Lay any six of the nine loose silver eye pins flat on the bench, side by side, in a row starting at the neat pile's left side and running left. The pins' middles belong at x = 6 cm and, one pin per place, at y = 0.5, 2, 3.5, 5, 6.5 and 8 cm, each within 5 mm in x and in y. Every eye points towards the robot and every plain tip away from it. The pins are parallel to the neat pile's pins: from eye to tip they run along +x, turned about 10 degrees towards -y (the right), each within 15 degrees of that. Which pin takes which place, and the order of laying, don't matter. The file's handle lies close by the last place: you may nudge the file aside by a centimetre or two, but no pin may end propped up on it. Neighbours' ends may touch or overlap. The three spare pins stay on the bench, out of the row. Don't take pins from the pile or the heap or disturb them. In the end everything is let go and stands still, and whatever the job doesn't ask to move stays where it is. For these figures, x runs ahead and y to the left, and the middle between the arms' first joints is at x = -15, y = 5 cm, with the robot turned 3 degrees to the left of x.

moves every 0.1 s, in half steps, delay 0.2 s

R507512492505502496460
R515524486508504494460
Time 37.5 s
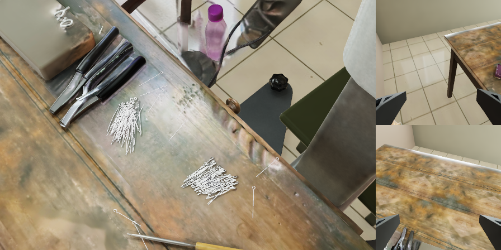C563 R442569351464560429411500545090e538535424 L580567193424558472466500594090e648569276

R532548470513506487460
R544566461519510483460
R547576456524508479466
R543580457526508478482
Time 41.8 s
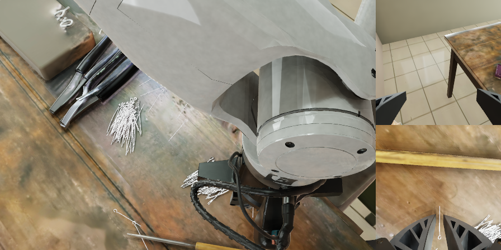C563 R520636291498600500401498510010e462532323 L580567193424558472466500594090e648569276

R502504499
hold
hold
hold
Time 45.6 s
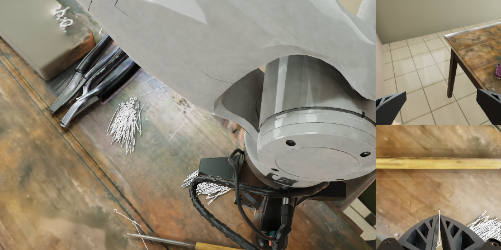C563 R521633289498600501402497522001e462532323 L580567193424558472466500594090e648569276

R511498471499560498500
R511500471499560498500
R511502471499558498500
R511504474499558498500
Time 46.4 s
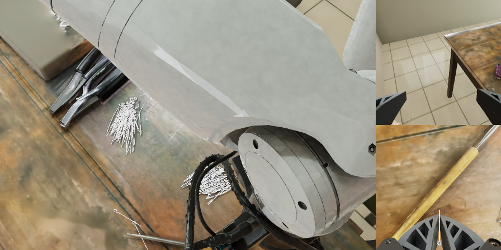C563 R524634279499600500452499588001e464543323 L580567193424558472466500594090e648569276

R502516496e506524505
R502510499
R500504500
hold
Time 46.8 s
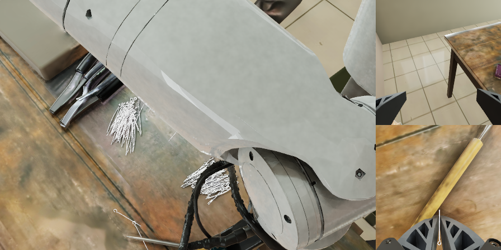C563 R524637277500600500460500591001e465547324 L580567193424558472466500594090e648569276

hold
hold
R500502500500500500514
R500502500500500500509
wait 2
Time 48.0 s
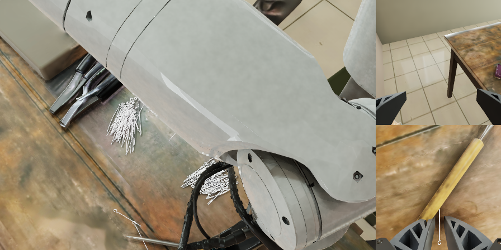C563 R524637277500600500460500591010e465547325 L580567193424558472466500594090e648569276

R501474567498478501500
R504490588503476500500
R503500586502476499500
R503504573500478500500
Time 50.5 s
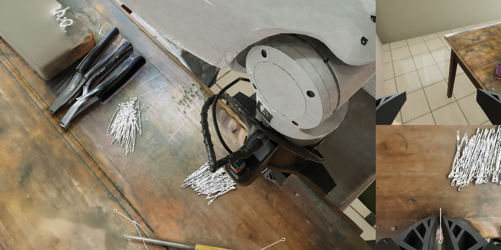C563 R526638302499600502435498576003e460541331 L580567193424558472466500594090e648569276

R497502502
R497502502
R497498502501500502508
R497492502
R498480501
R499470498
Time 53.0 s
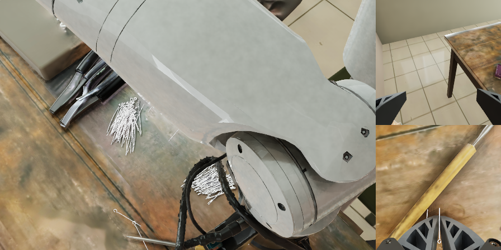C563 R522638280500600500450500587001e463545326 L580567193424558472466500594090e648569276

hold
R500500500500500500514
R500500500500500500509
hold
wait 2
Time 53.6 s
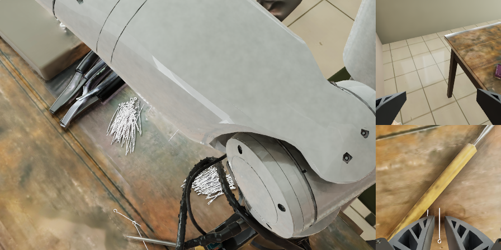C563 R522638280500600500450500587010e463545326 L580567193424558472466500594090e648569276

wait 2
R496482505500496500500
R493462510500494500500
R468464540498486501500
R445478570498476501500
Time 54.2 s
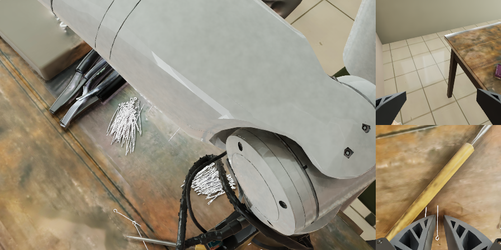C563 R522636281500600501449500586010e462544328 L580567193424558472466500594090e648569276

R434494591501474502500
R433502594502476499500
R433504594502478499500
R434504591501478502500
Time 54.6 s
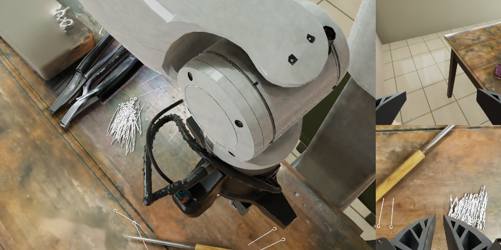C563 R514632292500600499436500577010e457537339 L580567193424558472466500594090e648569276

R447504579501482502500
R457502569502486499500
R468500547502490499500
R477500533500494500500
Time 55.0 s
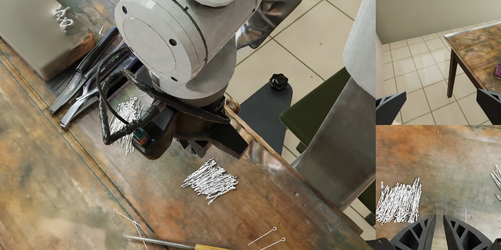C563 R500633311500600500423500563010e455530361 L580567193424558472466500594090e648569276

R491500515
R498500507
hold
hold
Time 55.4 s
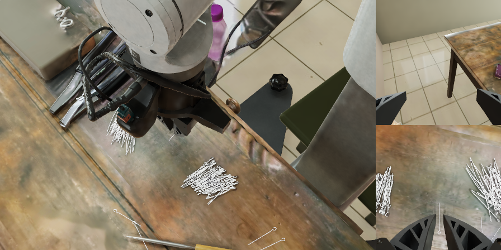C563 R496633316500600500420500560010e456528370 L580567193424558472466500594090e648569276

R501510502501500502500
R501520502502500503500
R501524502
R501520502
R501514502
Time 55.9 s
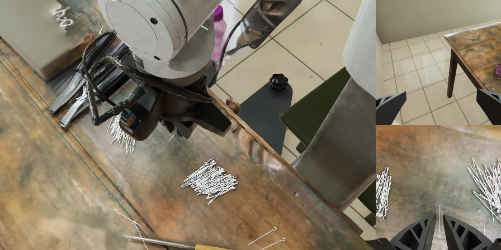C563 R496635316499600501420499560010e456529368 L580567193424558472466500594090e648569276

R501508502
R501504502
hold
hold
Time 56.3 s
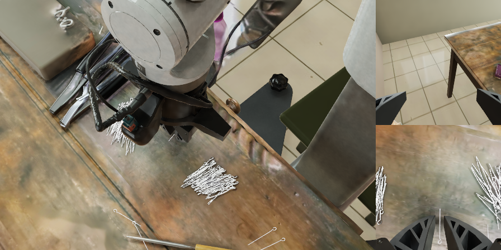C563 R496638316498600501420498560009e455530366 L580567193424558472466500594090e648569276

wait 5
R500504500501500502495
R500504500501500502495
R497502502501502502495
R495502506
R496502505
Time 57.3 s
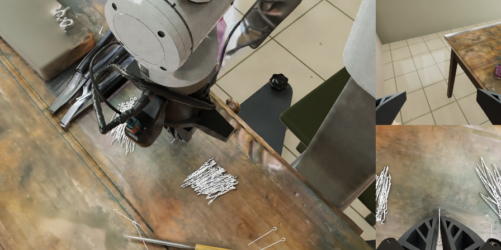C563 R497638316499600501419498559001e455530366 L580567193424558472466500594090e648569276

R498502504
R498502504501500502508
R498498504
R498492504
R500480503
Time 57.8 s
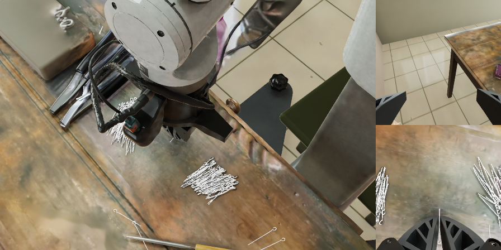C563 R496638316498600501420497560000e455530366 L580567193424558472466500594090e648569276

R502470499
R500480497
R499492496
hold
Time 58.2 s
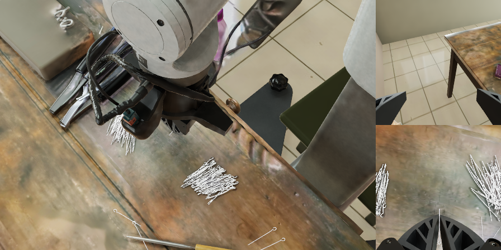C563 R496634317497600502420497560001e455529367 L580567193424558472466500594090e648569276

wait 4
R519496488499506498500
R535496476499512498500
R561494458499516498500
R579494445499522498500
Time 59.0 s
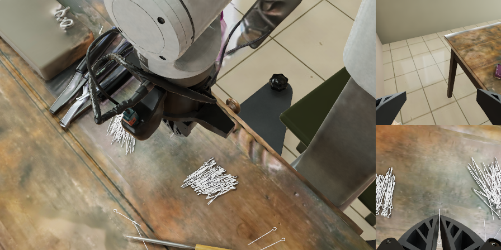C563 R498633315498600501422497563001e455529365 L580567193424558472466500594090e648569276

R581496428499524498500
R573498418499524498500
R555498407498524497500
R540500404498524497500
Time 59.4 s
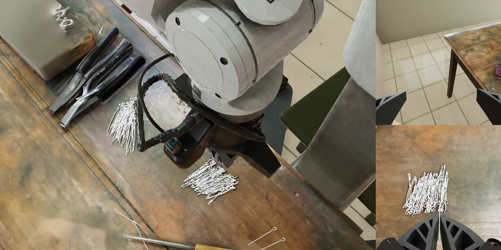C563 R512632303498600502435498576001e456536347 L580567193424558472466500594090e648569276

R521510416497522500500
R517520434497516500500
R510526464500510500500
R506528485
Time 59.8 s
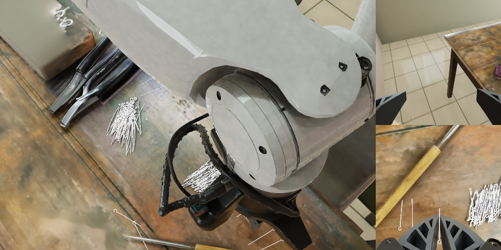C563 R519632287500600500446500584001e459541333 L580567193424558472466500594090e648569276

R502522499
R501514502
R501506502
hold
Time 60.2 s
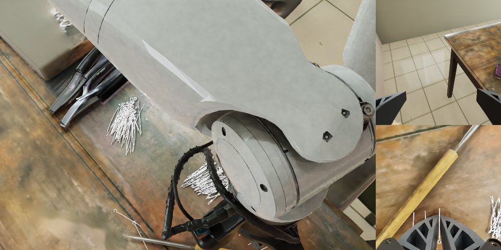C563 R520637283500600500450500587001e462545330 L580567193424558472466500594090e648569276

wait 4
R500500500500498500514
R500500500500500500509
hold
hold
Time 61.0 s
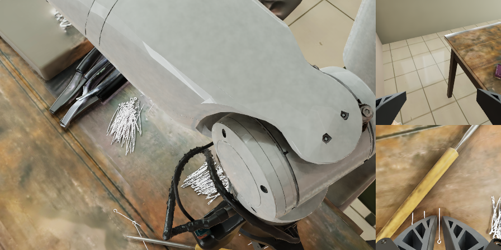C563 R520638283500600500450500587008e462545330 L580567193424558472466500594090e648569276

hold
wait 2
R500484503500496500500
R496466505500494500500
R480464533500484500500
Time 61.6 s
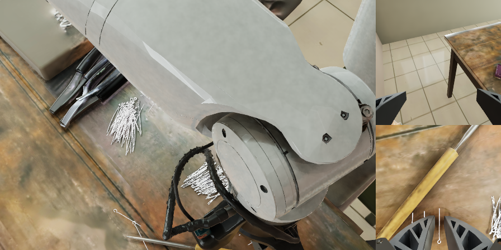C563 R520637283500600500450500586010e461545330 L580567193424558472466500594090e648569276

R465474562500474500500
R455490585500472500500
R454498591500472500500
R452502595501472502500
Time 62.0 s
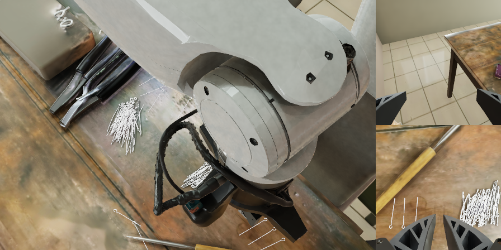C563 R517632289500600500440500580010e458540336 L580567193424558472466500594090e648569276

R453502594501472502500
R457504591502474499500
R460504586502476499500
R465502570503480500500
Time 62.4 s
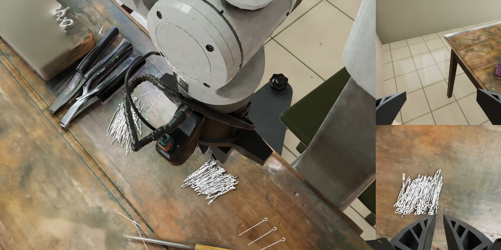C563 R506633309500600499422500563010e455532357 L580567193424558472466500594090e648569276

R472500559502484499500
R480500540500490500500
R486500531500494500500
R495500514
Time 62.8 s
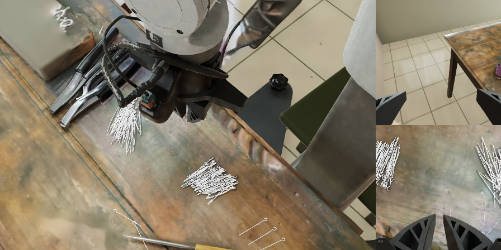C563 R499633322500600500414500551010e457528374 L580567193424558472466500594090e648569276

R496498505
R500498500
hold
hold
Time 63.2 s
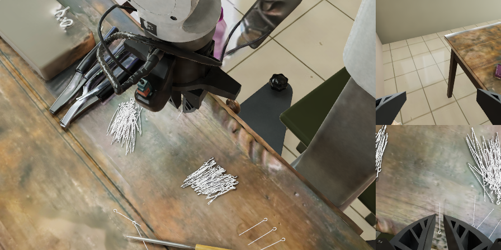C563 R498633325500600500413500549010e458527378 L580567193424558472466500594090e648569276

hold
R501510502502500503500
R500522503
R500524503502498503500
R498520501
R501514502
R500510500
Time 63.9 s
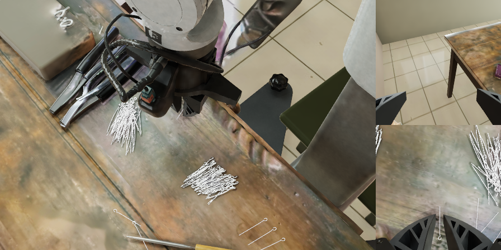C563 R498636325498600501413498548010e457528375 L580567193424558472466500594090e648569276

R500504500
hold
hold
hold
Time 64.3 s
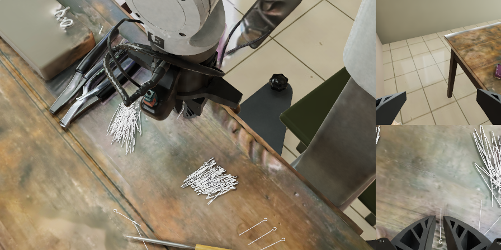C563 R498638325498600501412498548009e457529374 L580567193424558472466500594090e648569276

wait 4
R498504501500502500495
R498504501500502500495
R497504502501502502495
R495502504
R492502503
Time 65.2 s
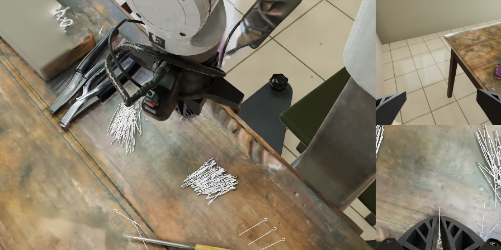C563 R499638325499600500412499548001e457529374 L580567193424558472466500594090e648569276

R492504503
R494498502501500502508
R495492504
R497482502
R500472500
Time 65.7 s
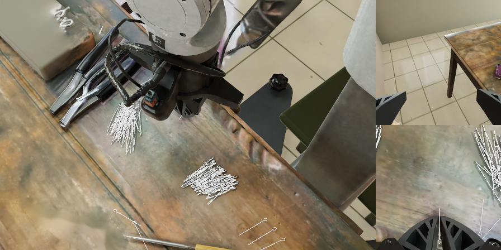C563 R499637325498600501413498549000e457529374 L580567193424558472466500594090e648569276

R499480498
R498492497
hold
hold
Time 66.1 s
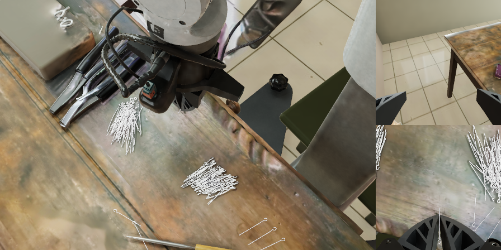C563 R499634325498600501413497549001e457528375 L580567193424558472466500594090e648569276

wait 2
R512500483500508500500
R524498466500514500500
R542498437499522498500
R556496419499530498500
R562496407497532500500
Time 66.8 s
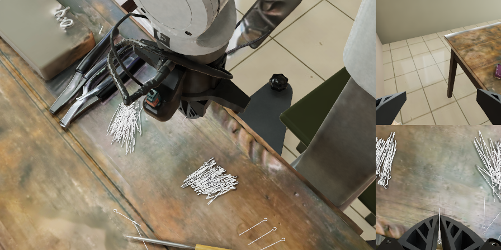C563 R502633320498600502417497556001e456529368 L580567193424558472466500594090e648569276

R565496404496532498500
R554498400496532498500
R542498397499532498500
R523508412499528498500
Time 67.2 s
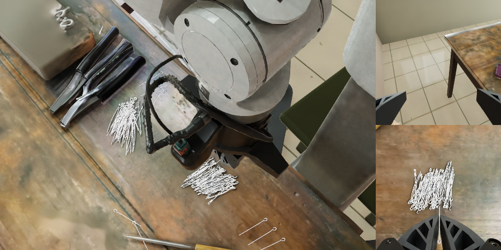C563 R513632303499600501434498575001e456537347 L580567193424558472466500594090e648569276

R512518427497524500500
R505528464499514498500
R503530485
R502522499
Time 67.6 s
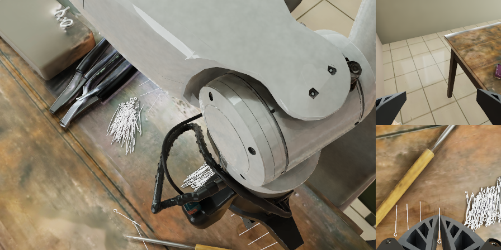C563 R517634287500600500449500586001e459543335 L580567193424558472466500594090e648569276

R503512500
R503506500
R501504502
hold
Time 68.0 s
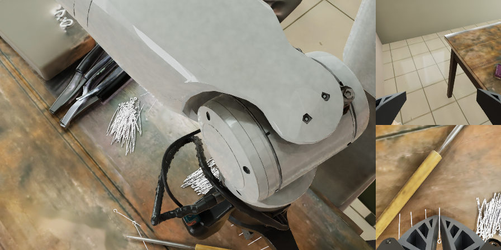C563 R518637286500600500450500587001e460545334 L580567193424558472466500594090e648569276

hold
R501502502500500500514
R500502500500500500509
hold
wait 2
